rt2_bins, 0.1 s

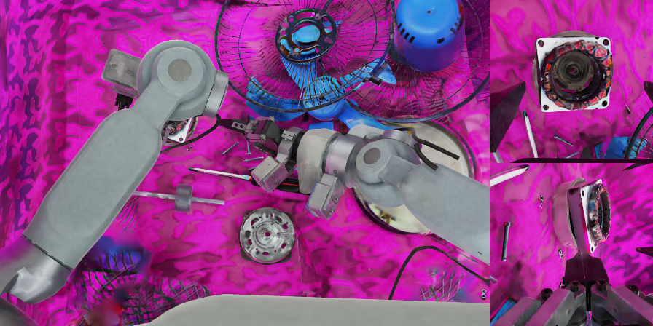R 391 79 65, 34 83 -44, 25 37 90, 0. L 410 171 95, 16 17 -97, 95 -28 11, 100. Camera 110 33 1202, 19 1 -98, 4 -100 0

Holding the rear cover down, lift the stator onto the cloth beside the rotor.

0 128 128 128 128 128 128 255 128 127 128 128 128 128 0
